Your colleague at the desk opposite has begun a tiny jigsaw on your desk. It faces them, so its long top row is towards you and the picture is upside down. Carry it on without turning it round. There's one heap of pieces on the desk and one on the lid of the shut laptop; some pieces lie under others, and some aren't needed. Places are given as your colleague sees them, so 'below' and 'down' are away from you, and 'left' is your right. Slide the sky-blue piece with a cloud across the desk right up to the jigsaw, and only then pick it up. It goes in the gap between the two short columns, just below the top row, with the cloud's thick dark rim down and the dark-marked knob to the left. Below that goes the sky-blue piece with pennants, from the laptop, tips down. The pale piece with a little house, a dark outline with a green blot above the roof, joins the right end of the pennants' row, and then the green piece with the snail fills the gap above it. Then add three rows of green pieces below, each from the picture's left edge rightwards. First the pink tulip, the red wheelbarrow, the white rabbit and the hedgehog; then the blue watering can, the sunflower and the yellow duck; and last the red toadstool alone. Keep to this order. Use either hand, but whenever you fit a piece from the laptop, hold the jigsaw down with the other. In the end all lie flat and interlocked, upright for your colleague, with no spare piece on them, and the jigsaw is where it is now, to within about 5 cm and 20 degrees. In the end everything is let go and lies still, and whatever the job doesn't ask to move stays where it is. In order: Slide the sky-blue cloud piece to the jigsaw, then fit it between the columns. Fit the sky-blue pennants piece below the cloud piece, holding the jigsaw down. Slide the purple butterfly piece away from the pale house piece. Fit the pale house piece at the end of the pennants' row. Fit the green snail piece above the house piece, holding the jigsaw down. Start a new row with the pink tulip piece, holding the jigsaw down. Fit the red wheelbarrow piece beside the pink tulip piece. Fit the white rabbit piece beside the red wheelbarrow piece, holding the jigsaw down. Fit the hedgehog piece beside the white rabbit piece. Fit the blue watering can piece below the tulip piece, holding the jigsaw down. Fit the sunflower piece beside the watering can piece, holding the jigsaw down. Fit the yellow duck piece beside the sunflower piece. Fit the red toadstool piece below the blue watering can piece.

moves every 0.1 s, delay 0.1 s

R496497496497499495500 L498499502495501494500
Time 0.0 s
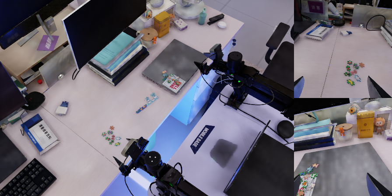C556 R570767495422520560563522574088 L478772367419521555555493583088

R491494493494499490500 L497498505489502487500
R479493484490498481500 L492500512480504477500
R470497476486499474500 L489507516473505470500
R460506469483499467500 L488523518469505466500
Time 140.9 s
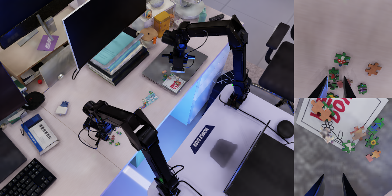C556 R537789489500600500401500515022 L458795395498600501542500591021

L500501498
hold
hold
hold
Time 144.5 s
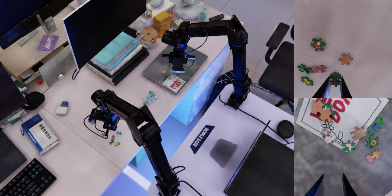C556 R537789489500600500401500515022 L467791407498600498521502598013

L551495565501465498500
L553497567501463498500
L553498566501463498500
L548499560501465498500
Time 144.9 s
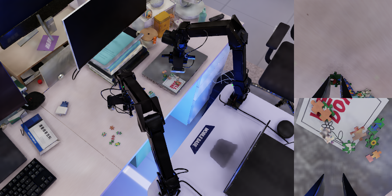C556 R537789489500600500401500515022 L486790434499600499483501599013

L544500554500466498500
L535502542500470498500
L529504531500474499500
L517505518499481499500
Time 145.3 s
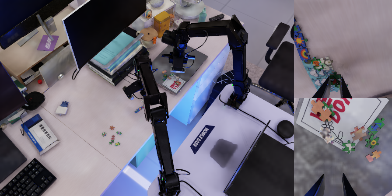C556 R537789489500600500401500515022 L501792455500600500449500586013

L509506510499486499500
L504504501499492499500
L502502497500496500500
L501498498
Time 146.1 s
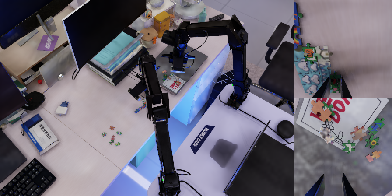C556 R537789489500600500401500515022 L504797458500600498436502577013

L501492501
L501494501
L501496501
L501498500
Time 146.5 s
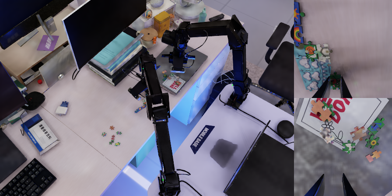C556 R537789489500600500401500515022 L504796458500600499436501577013

hold
hold
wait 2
L501501500500500500507
L501502500
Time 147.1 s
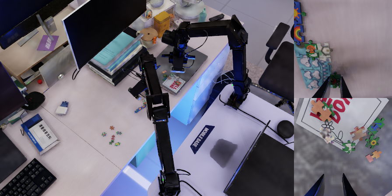C556 R537789489500600500401500515022 L504795458500600499436501577013

hold
hold
L499501501
L500502501
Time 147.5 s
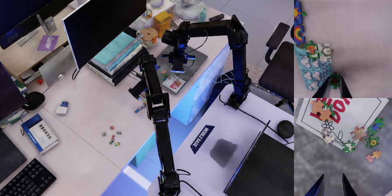C556 R537789489500600500401500515022 L504796458500600499436501577014

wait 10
L499500500
L498501500
hold
hold
hold
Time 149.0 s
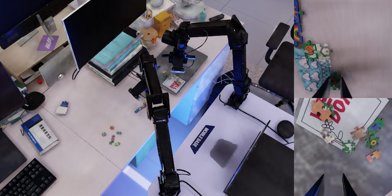C556 R537790489500600500401500515022 L504796458500600499436500577014

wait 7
L500500500500500500514
hold
L500500500500500500496
L500500500500500500491
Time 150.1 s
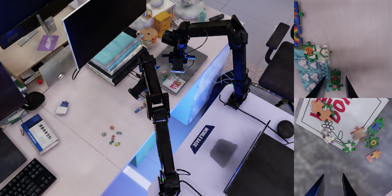C556 R537790489500600500401500515022 L504796458500600499436500577024

L500500500500500500495
hold
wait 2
L500496500
L500492500
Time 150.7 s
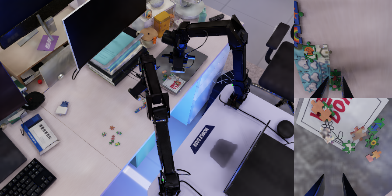C556 R537790489500600500401500515022 L504796458500600499436500577017

L500493500
L500498499
L501501498
L501501499
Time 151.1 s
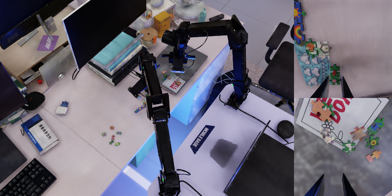C556 R537790489500600500401500515022 L504794459499600500436500577017

L500501499
L500502499
L500502499
hold
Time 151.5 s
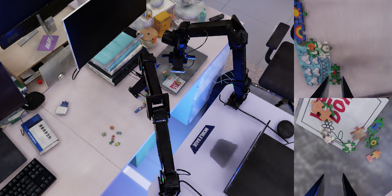C556 R537790489500600500401500515022 L504794459499600500436500577017

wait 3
R499499499500507500507 L500499499499503500483
R499497499499513500507 L500496499498507501483
R497497496499528499505 L498494496496516504494
R495497494499539500500 L497494494495523507500
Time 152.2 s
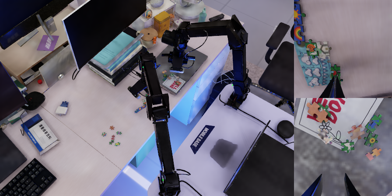C556 R536789489500600500403500526028 L504793458499600498440501580000

R493499491500550500500 L496495490494531510500
R493500490500557500500 L495496489494537512500
R492501489500561500500 L492494488496543515500
R491503490499562500500 L489489490500548517500
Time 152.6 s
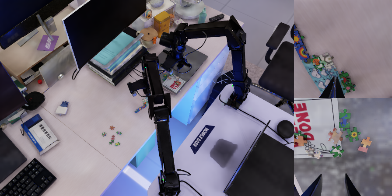C556 R533790489501600500435501576028 L504794453487599491474505596000

R492505492500557501500 L487489490504552519500
R493507494500552501500 L486491491506554519500
R494510496500539501500 L485491492510556520500
R496514497500528501500 L485491493513558519500
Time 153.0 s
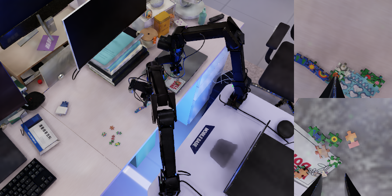C556 R532792489502600499496501600028 L501794443469595508536504593000

R497509498501515501500 L484490494516557518500
R497503500501507501500 L485490495518556515500
R497499501 L488491497520554512500
R498499501 L491491498521553510500
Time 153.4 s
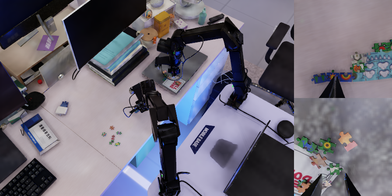C556 R533795489502600499515500599028 L496795433474586544587501549000

R498499501 L493491500521549507500
R498499501 L495491500520546505500
R498499501 L498492500517539503500
L501496499515534502500
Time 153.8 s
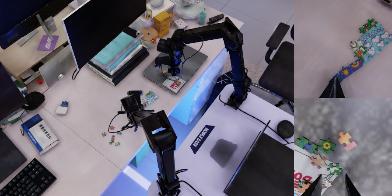C556 R533795489502600499515500599028 L489796428503573569600500497000

L503499500511524501500
L503499502508517500500
L503497503505510500500
L502496503504505500500
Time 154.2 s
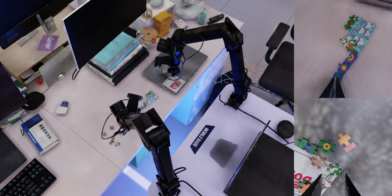C556 R532795489501600500515500599028 L487797428522565573596501471000

L502496503503503500500
L501496504503502500500
L501496504
L501495503
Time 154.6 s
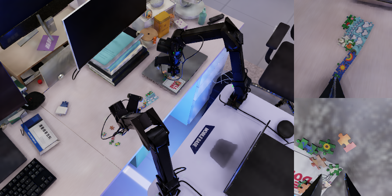C556 R532795489501600500515500599028 L488797428524565573595501469000

L500496503
L500497502
L500498501
hold
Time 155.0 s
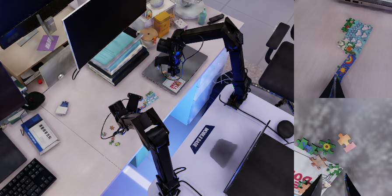C556 R532795489501600500515500599028 L488797428524563574595501468000

hold
R500503500
R500505501
R500507501
R502509500
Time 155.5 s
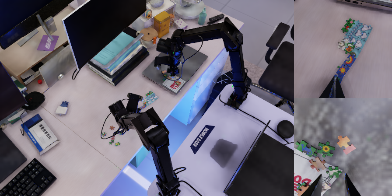C556 R532795490501600500515500599028 L488797428524563574595501467000

R502506500
R502503500
hold
hold
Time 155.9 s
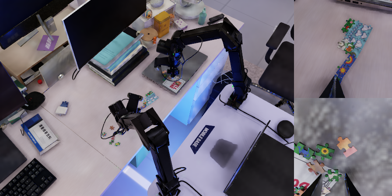C556 R532797489501600500515500599028 L488797428524563574595501467000

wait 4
R501501500500499500486
R501500500500499500486
R501500498499499500492
R501501497499500500495
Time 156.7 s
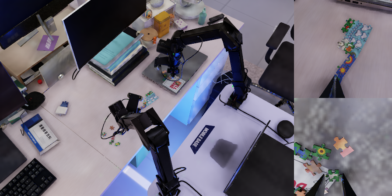C556 R532797490501600501516498599021 L488797428524563574595501467000

R501500497499500500495
R501500497499500500495
R501500497499499499505
R501500497
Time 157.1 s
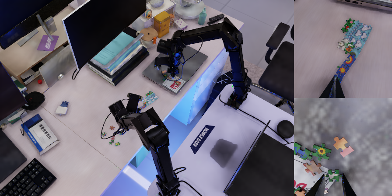C556 R532797490500600501516499599021 L488797428524563574595501467000

hold
hold
hold
R499494500 L500505501
R499488501 L499510502
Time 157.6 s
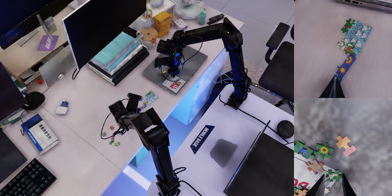C556 R532797489501600500515500599021 L488797428524563574595502467000

R497486501501512501500 L499510502
R493486501502523501500 L500508501
R486487495502535501500 L500505500
R480488490502542501500 L500505500
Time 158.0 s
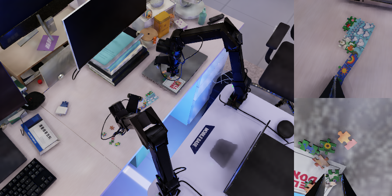C556 R532794488503600498531501595021 L487799429524563574595502467000

R474493483501549500500 L500505500
R468494479501554500500 L500504500
R461495474501558500500 L500504500
R458496470501560500500 L500504499
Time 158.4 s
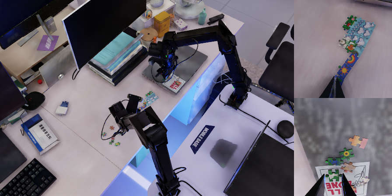C556 R525792481503600498578499563021 L487799429524563574595502467000

R458499469501561500500 L500504499
R458500469501562500500 L501503499
R461502473501560501500 L501503499
R464503475501558501500 L501504499
